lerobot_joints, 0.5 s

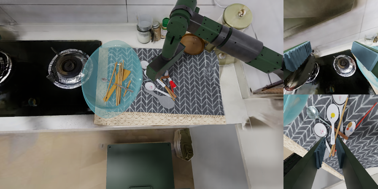R joints 1 85 8 -71 88 99 23, 489 -92 109, 0 -1 -100, 68 -73 0, 22. L joints -5 58 -50 -134 -51 125 -47, 458 377 419, 93 2 -36, -10 -95 -31, 86. Camera 226 19 682, 29 -4 -96, -3 -100 3
{"right_j1.pos": 1.3, "right_j2.pos": 84.7, "right_j3.pos": 8.4, "right_j4.pos": -71.4, "right_j5.pos": 88.3, "right_j6.pos": 99.0, "right_j7.pos": 23.3, "right_grip.pos": 25, "left_j1.pos": -5.5, "left_j2.pos": 57.9, "left_j3.pos": -49.9, "left_j4.pos": -134.3, "left_j5.pos": -51.0, "left_j6.pos": 124.7, "left_j7.pos": -47.0, "left_grip.pos": 100}

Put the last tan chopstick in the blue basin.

{"right_j1.pos": -5.0, "right_j2.pos": 81.3, "right_j3.pos": 8.8, "right_j4.pos": -68.1, "right_j5.pos": 85.4, "right_j6.pos": 88.9, "right_j7.pos": 27.2, "right_grip.pos": 26, "left_j1.pos": -5.5, "left_j2.pos": 57.9, "left_j3.pos": -49.9, "left_j4.pos": -134.3, "left_j5.pos": -51.0, "left_j6.pos": 124.7, "left_j7.pos": -47.0, "left_grip.pos": 100}
